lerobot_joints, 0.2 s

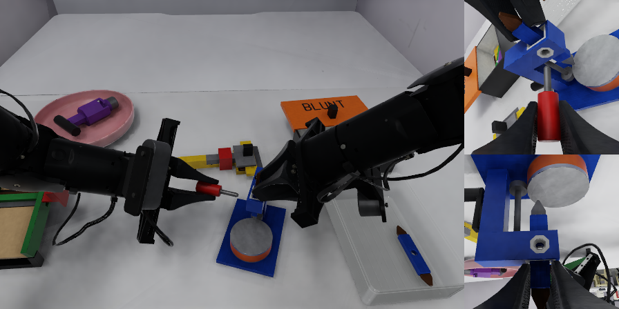R joints 21 94 -40 76 34 64, 274 -74 119, 21 68 -70, -95 30 1, 16. L joints -20 116 -46 71 -52 27, 299 5 90, 18 -87 -46, -67 23 -70, 15. Camera -2 -16 427, 74 -4 -67, -5 -100 0
{"right_j1.pos": 21.4, "right_j2.pos": 94.0, "right_j3.pos": -40.5, "right_j4.pos": 75.9, "right_j5.pos": 34.4, "right_j6.pos": 64.1, "right_grip.pos": 16, "left_j1.pos": -19.9, "left_j2.pos": 116.4, "left_j3.pos": -45.6, "left_j4.pos": 70.6, "left_j5.pos": -51.6, "left_j6.pos": 26.6, "left_grip.pos": 16}

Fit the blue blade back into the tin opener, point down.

{"right_j1.pos": 21.4, "right_j2.pos": 94.0, "right_j3.pos": -40.5, "right_j4.pos": 75.9, "right_j5.pos": 34.4, "right_j6.pos": 64.1, "right_grip.pos": 0, "left_j1.pos": -20.8, "left_j2.pos": 116.5, "left_j3.pos": -45.6, "left_j4.pos": 69.6, "left_j5.pos": -51.4, "left_j6.pos": 26.7, "left_grip.pos": 0}
